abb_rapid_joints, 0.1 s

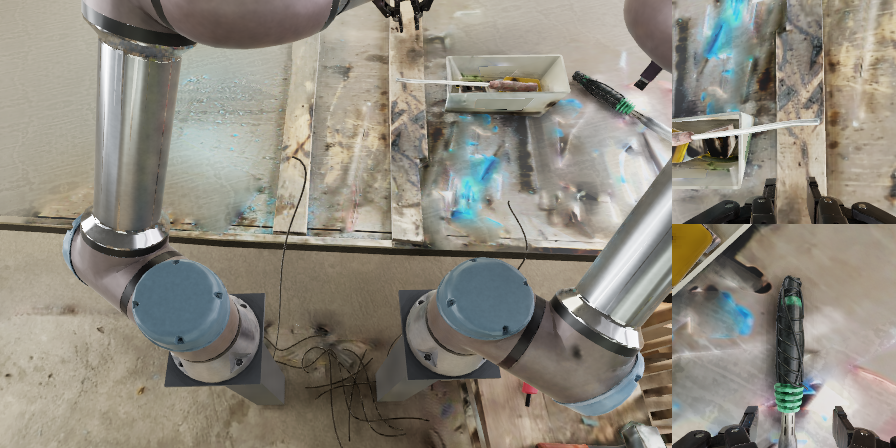R joints -124 -134 -69 -67 91 105, 557 -736 106, 0 1 -100, 66 -75 0, 62. L joints 53 -57 77 -117 -103 -31, 627 -176 199, -3 -27 -96, 11 96 -27, 28. Camera -178 12 840, 45 -3 -89, -3 -100 2
T_ROB_R: MoveAbsJ [-123.8,-133.9,-68.6,-67.2,90.6,105.5], vmax, fine, tool0;
T_ROB_R: g_MoveTo 62.3;
T_ROB_L: MoveAbsJ [53.0,-57.4,77.2,-117.0,-103.4,-30.8], vmax, fine, tool0;
T_ROB_L: g_MoveTo 27.5;

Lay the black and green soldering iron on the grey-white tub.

T_ROB_R: MoveAbsJ [-123.9,-137.3,-71.1,-61.5,90.6,105.3], vmax, fine, tool0;
T_ROB_R: g_MoveTo 62.4;
T_ROB_L: g_MoveTo 27.9;
